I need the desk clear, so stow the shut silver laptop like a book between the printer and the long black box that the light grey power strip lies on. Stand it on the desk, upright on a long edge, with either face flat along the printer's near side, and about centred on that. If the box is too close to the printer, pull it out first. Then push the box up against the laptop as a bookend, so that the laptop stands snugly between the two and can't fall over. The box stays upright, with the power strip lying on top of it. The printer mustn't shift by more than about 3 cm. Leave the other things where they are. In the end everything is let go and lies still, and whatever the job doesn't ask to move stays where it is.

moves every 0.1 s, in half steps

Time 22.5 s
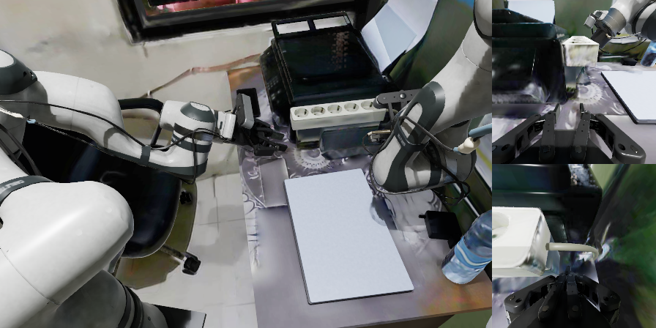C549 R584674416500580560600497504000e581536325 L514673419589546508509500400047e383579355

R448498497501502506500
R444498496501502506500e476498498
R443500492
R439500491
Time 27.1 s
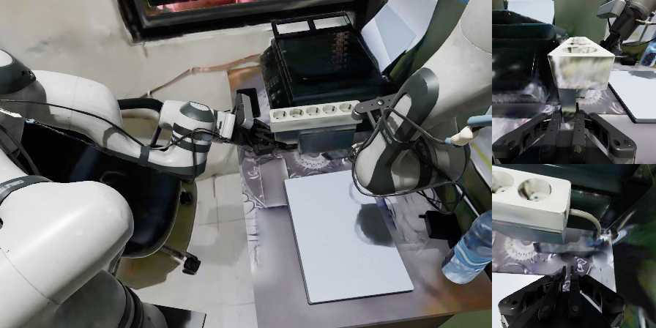C549 R570669394500591542597491521014e572521309 L514672418589546508509500400027e383578355

R507472418474452473506 L507500481
R507478426478450476515 L511500472500506500490
R510482431480450478511 L517500462500506500490
R511488437481448480519 L521500453500508500490
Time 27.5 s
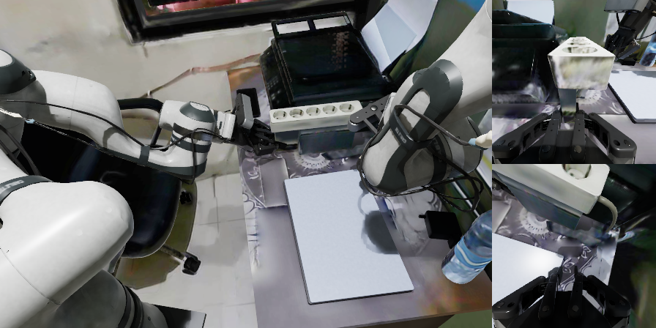C549 R570667382502595530588485544030e572515300 L514672418589546508509500400027e383578355

R513492441483446481510 L526500446500510500490
R512496445485444483520 L530500444500510500490
R513496448485444483511 L532500447502508500490
R515498448485444483520 L535502451502508500490
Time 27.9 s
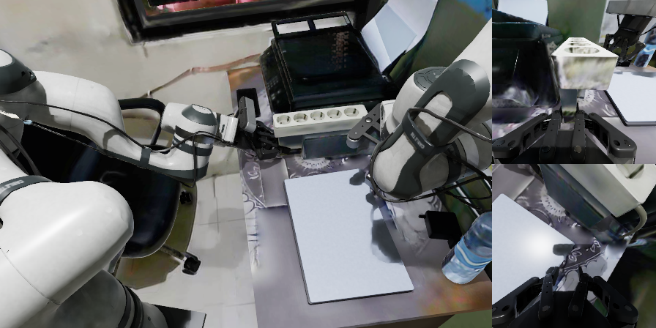C549 R570667373503598522573483567050e574513295 L517672413589545505506499400027e383578355

R513498450484444485512 L538502456504508501490
R509496451484444485521 L542502459504508501490
R508496453484444485512 L544502461504506501490
R508496453484444485521 L546502461504506501490
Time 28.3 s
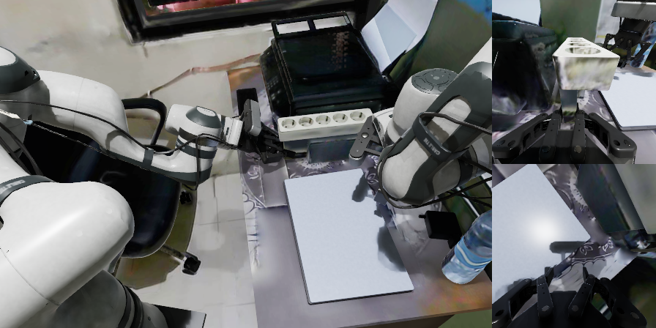C549 R571668365505599514551485585070e575511292 L520672409589545502503499400027e384578356

R508496453486444485513 L548502462504506501490
R508500455486444487518 L548502462504506501490
R508504455486442489512 L548502462504504501490
R509508461485446491507 L540502469
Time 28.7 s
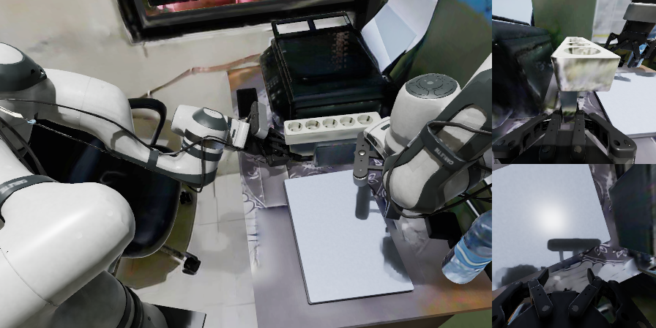C549 R572669358508599508529490595087e576510289 L524672406589546501501499400027e386578357

R508510467487450494500 L531502475
R509510475491458496500 L524500482
R506506489494470497500 L519500485
R505506493496476499500 L519500487
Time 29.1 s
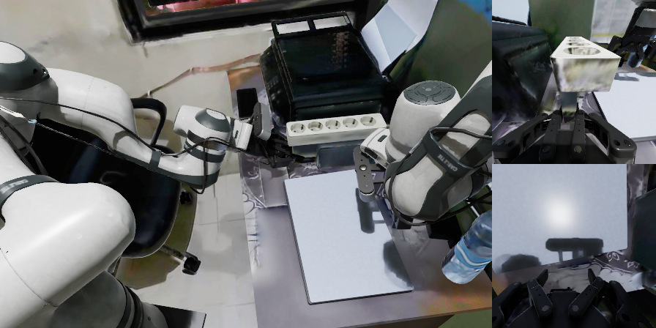C549 R572671352510599504508496600089e576510289 L525672404589547500501500400027e387578358

R505506495496476499500 L519500487
R505508493494476499500 L516500491
R505510493494476499500 L511500496
R505512493494476499500 L504500501
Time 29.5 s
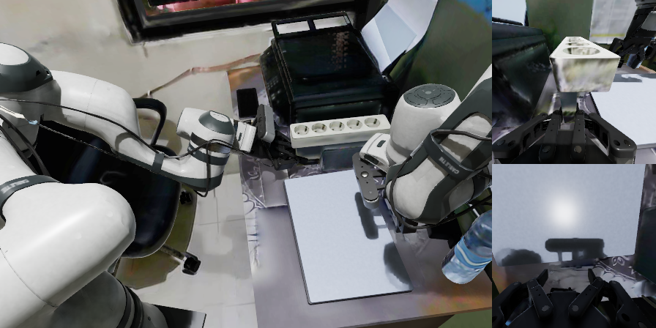C549 R573672350510599502498499600089e576510289 L528672402589546501501500400027e388579358

R505510497496480499500
R504508503498486500500 L497500506
R505506507498490500500 L497500506
R504506509500492500500 L497500506
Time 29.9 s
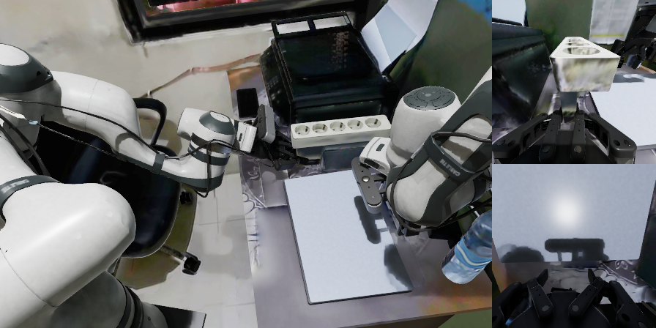C549 R573672348510599501493500600089e576510289 L528672402589546501501500400027e388580358

R504506511 L497500506
R504506511 L497500506
R502506511 L497500506
R502506511 L497502506
